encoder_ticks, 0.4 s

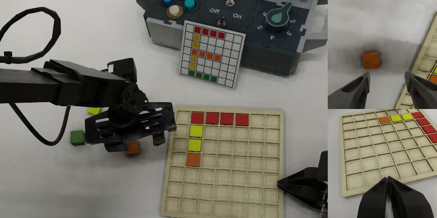R joints 9 43 67 -54 -67 -21, 190 -93 18, 23 81 -54, 96 -28 -1, 0. L joints -27 14 45 1 30 -38, 253 164 45, 1 0 -100, 18 -98 1, 47. Camera 0 4 729, 42 16 -89, 7 -99 -14
2154,2541,2814,1437,1285,1812,0,1746,2203,2555,2059,2392,1615,47

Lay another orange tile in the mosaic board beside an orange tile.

2159,2541,2812,1443,1294,1815,0,1804,2218,2580,2062,2355,1624,47
